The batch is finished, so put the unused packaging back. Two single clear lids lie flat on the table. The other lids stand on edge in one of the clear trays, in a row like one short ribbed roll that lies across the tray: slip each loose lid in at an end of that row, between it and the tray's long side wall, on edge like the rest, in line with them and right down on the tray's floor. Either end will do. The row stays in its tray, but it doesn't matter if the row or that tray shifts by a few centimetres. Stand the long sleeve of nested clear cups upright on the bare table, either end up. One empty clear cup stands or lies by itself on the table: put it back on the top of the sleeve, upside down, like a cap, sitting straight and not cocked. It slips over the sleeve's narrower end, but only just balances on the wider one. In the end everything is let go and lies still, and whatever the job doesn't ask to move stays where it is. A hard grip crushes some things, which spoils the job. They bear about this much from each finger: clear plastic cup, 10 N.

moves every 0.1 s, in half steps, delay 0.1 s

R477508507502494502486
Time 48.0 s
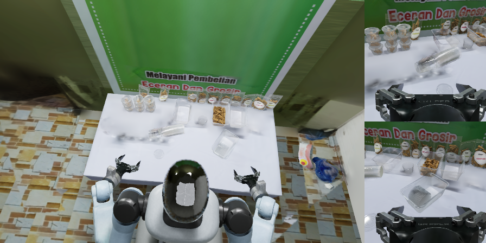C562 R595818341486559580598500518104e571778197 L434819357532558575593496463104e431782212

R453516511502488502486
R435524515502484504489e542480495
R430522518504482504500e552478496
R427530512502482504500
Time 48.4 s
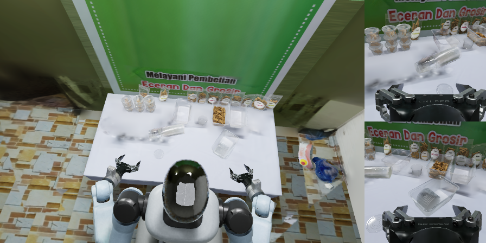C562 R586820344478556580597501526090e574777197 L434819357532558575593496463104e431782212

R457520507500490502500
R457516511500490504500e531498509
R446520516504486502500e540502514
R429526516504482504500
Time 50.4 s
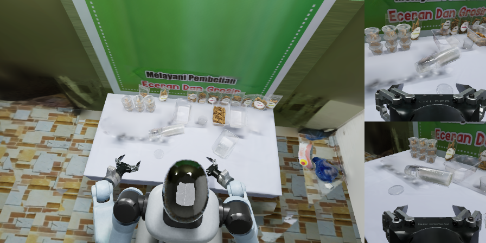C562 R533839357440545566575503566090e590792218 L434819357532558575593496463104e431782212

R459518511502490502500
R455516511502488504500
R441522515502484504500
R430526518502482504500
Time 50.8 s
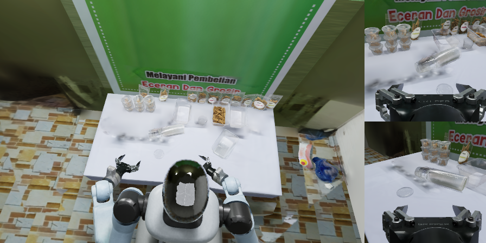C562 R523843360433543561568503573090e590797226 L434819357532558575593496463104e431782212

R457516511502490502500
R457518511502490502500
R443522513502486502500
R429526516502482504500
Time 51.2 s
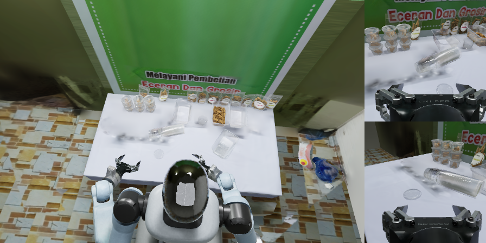C562 R513847363427541555561502579090e589802234 L434819357532558575593496463104e431782212

R457516511502490502500
R459520511502490502500
R445526512504486504500
R437530515502484504500
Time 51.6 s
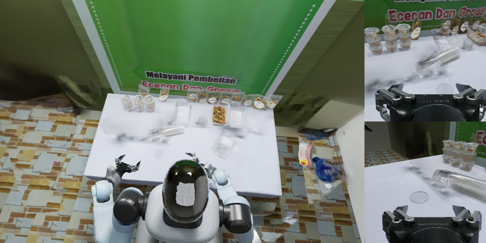C562 R502851366422538549554501584090e587807242 L434819357532558575593496463104e431782212

R459522509500488502500
R469522510502490502500
R473524509502492502500
R473526507500492500500
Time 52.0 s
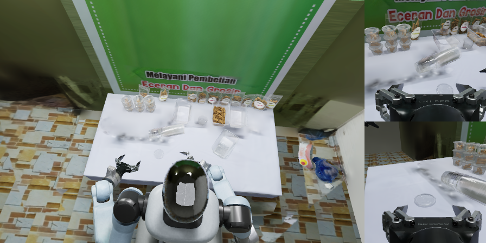C562 R494855368417536543547501588090e584810250 L434819357532558575593496463104e431782212

R478520504500492500500e510504531
R482514504502494502500e513500529
R488516503
R490514501500496500500
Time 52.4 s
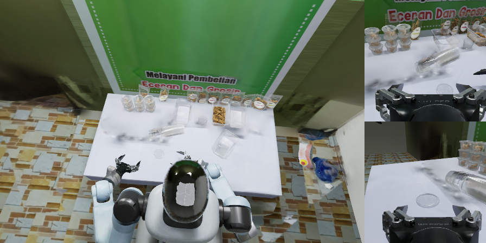C562 R490859369415535540543500590090e584811256 L434819357532558575593496463104e431782212

R488510503
R488508503500496500500
R486510500e508500519
R490508501502496500500e512498517
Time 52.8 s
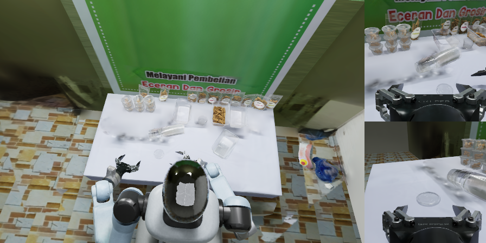C562 R488861370414535538541500591090e584811258 L434819357532558575593496463104e431782212

R496504498
hold
hold
hold
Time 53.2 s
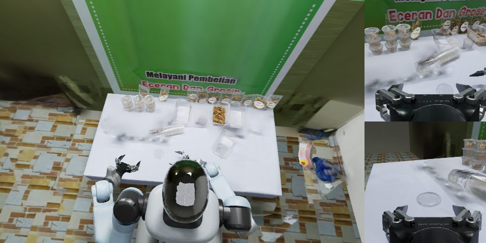C562 R487861370414534538540499592090e584811261 L434819357532558575593496463104e431782212

R477512507
R456522517
R440528525
R441530527
R445530526e475506549
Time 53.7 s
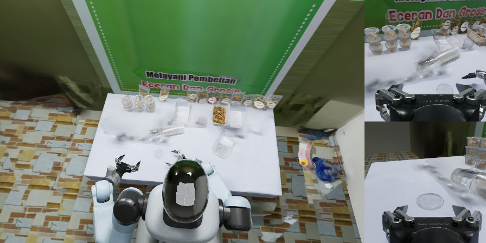C562 R479866373414534537539499592090e579813266 L434819357532558575593496463104e431782212

R464520516e496500539
R473518511
R473516511
R469514512
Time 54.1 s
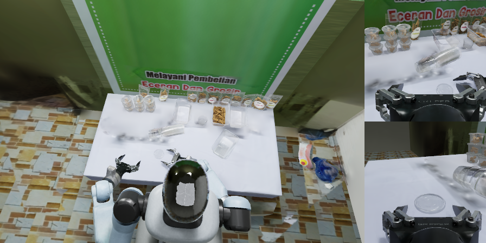C562 R472870377414535537539499592090e576814273 L434819357532558575593496463104e431782212

R473510511498500502500e500498532
R481510510e510496531
R489510505
R491510505
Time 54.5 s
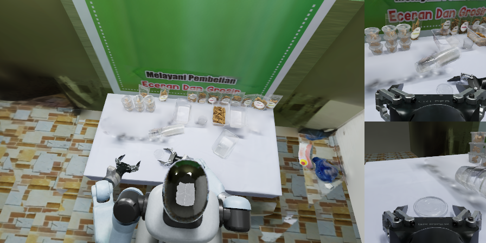C562 R467872379413534537539500592090e575814278 L434819357532558575593496463104e431782212

R489508505
R485504506e507496523
R487504506e511494525
R492506503
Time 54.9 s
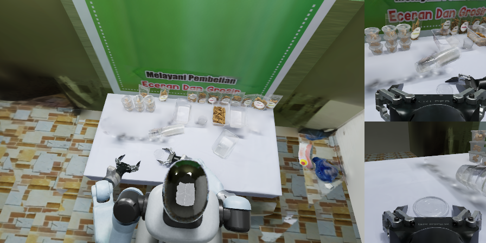C562 R464873380413534537540501592090e575813280 L434819357532558575593496463104e431782212

R498504502
hold
hold
hold
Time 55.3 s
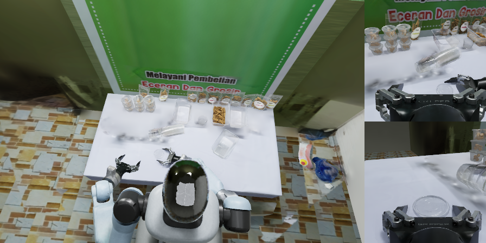C562 R464874380414534537539500592090e575813282 L434819357532558575593496463104e431782212

R498500502
R496500504
R496500504502500500494
R498500502502500500494e507498507
R500502500500500500488e509498505
R502502498500500498488
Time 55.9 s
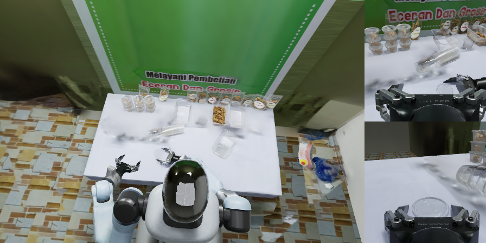C562 R463873381413534537539500592084e575813283 L434819357532558575593496463104e431782212

R504502500500500498488
R502500500500500500488
R502502500500500500488
R502502500500500500488
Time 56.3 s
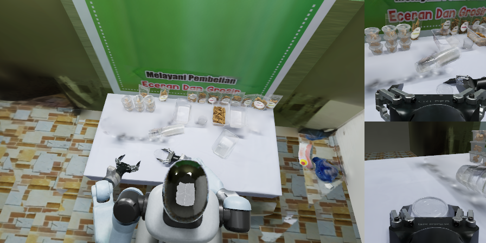C562 R463873381414534537540500592072e576813283 L434819357532558575593496463104e431782212

R502502500500500500488
R502502500500500500494
R502502500500500500494
R500490500500500500494
